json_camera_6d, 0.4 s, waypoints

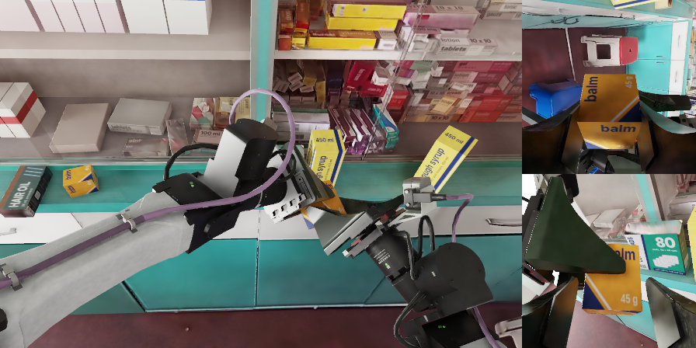R 112 54 555, -54 -74 40, 70 -14 70, 72. L 94 40 571, 69 -10 72, 61 -45 -65, 48. Camera 1591, 3 -63 -78
{"right": {"position": [0.112, 0.054, 0.555], "rotation": [0.461, -0.660, -0.593, 0.702, -0.136, 0.699], "gripper": 0.072}, "left": {"position": [0.094, 0.040, 0.571], "rotation": [-0.387, -0.886, 0.255, 0.610, -0.453, -0.650], "gripper": 0.048}}

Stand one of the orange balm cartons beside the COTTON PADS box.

{"right": {"position": [0.122, 0.069, 0.547], "rotation": [0.462, -0.661, -0.591, 0.702, -0.135, 0.699], "gripper": 0.072}, "left": {"position": [0.097, 0.032, 0.566], "rotation": [-0.396, -0.888, 0.234, 0.588, -0.441, -0.678], "gripper": 0.044}}
